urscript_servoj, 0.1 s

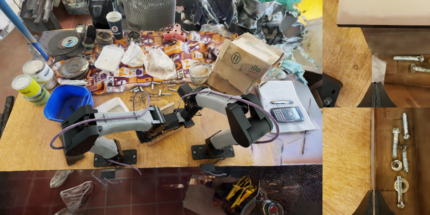R joints 27 79 36 -49 -34 -87, 120 -62 59, -28 48 -83, 91 42 -7, 2. L joints -72 80 46 -67 -11 -96, 84 82 76, 13 23 -96, 41 -90 -16, 0. Camera -179 25 874, 45 -3 -89, -7 -100 0
servoj([0.4751, 1.3862, 0.6343, -0.8537, -0.5919, -1.5118]) # right
rq_move(250) # right
servoj([-1.2529, 1.3909, 0.8051, -1.1674, -0.2001, -1.6825]) # left
rq_move(255) # left

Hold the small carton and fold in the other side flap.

servoj([0.4751, 1.3859, 0.6339, -0.8538, -0.5920, -1.5106]) # right
rq_move(255) # right
servoj([-1.2490, 1.4035, 0.7657, -1.1096, -0.2092, -1.6802]) # left
